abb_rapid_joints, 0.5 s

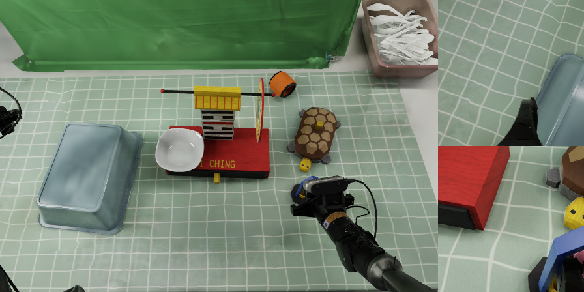R joints 10 74 -11 -8 -21 7, 281 -237 78, 76 18 -62, 21 -98 -3, 15. L joints 26 82 -80 -1 58 -1, 345 457 263, 52 24 -82, 41 -91 -1, 49. Camera 6 -30 848, 45 2 -89, 2 -100 -2
T_ROB_R: MoveAbsJ [10.4,74.2,-11.3,-7.6,-21.5,7.3], vmax, fine, tool0;
T_ROB_R: g_MoveTo 15.5;
T_ROB_L: MoveAbsJ [25.8,81.8,-80.3,-1.2,58.0,-1.0], vmax, fine, tool0;
T_ROB_L: g_MoveTo 48.9;

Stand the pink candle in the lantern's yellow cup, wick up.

T_ROB_R: MoveAbsJ [10.6,74.1,-11.4,-7.3,-20.1,6.8], vmax, fine, tool0;
T_ROB_R: g_MoveTo 0.0;
T_ROB_L: g_MoveTo 49.7;
